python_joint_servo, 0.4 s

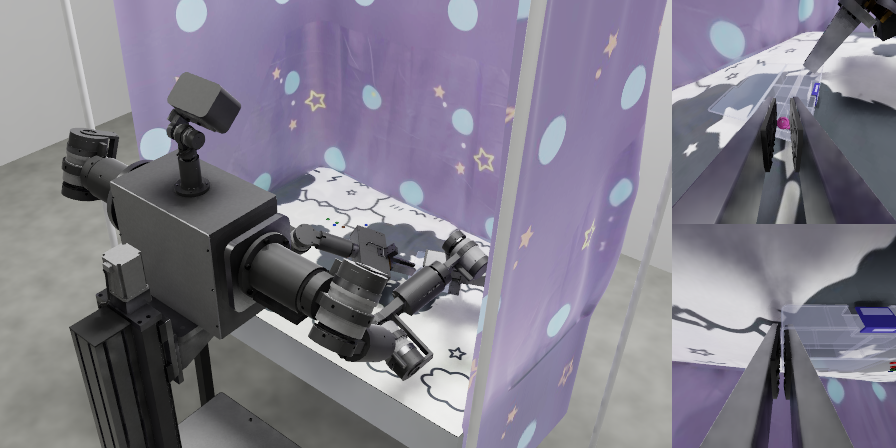R joints 139 -96 -71 -61 1 79 144, 601 -266 28, 53 21 -82, -38 92 -1, 2. L joints 22 110 36 -36 11 16 -110, 552 -144 43, 66 -61 -43, -72 -68 -15, 9. Camera -773 -1010 1260, 63 53 -56, 64 -76 0
right.servo_j([2.433, -1.669, -1.241, -1.072, 0.020, 1.378, 2.516])
right.gripper.move(0.002)
left.servo_j([0.378, 1.911, 0.631, -0.635, 0.197, 0.287, -1.925])
left.gripper.move(0.009)

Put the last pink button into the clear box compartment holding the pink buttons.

right.servo_j([2.440, -1.663, -1.238, -1.063, 0.023, 1.380, 2.509])
right.gripper.move(0.000)
left.servo_j([0.397, 1.918, 0.624, -0.610, 0.228, 0.279, -1.939])
left.gripper.move(0.005)
